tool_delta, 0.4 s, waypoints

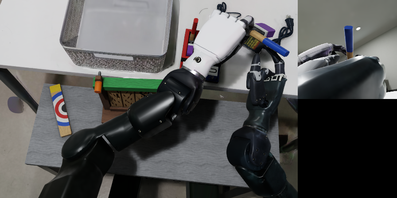R 243 620 344, -20 -71 67, 81 27 53, 30, tips -29 85 167, -31 137 177, -32 98 117, -51 101 113, -69 103 108. L 221 619 398, 68 52 52, 22 -82 53, 14, tips -12 102 167, -14 138 177, 0 104 118, 20 108 119, 38 109 119. Camera 875, 0 93 36, 100 0 0

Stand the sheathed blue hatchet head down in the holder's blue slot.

R503499503478512501508t500500500i500499500 L502499502500500498486t500500500i500500500
